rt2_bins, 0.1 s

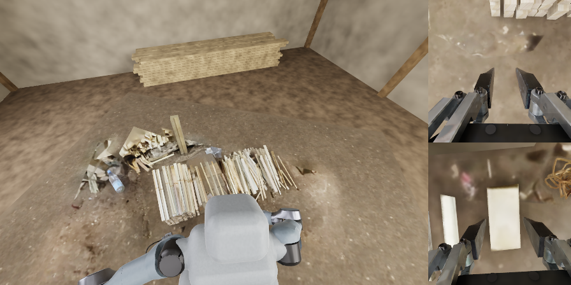R 310 -63 18, 25 8 -96, 29 -96 0, 53. L 144 369 111, 40 13 -91, 29 -96 0, 29. Camera -67 44 1472, 63 -2 -78, -7 -100 -3

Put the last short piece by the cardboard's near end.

0 128 128 141 128 128 128 120 128 128 128 128 128 128 179
